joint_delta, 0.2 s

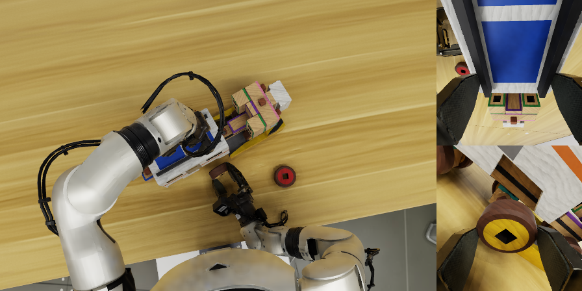R joints -9 -24 85 22 0 -4 -61, 228 -38 39, 93 33 -18, 36 -65 67, 52. L joints -102 23 -105 20 88 -53 23, 300 -10 172, 8 -24 -97, 95 32 -1, 64. Camera 126 -11 894, 19 -4 -98, -18 -98 0

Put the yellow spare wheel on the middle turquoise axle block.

R506526483582542340530460 L500500500500500500500459
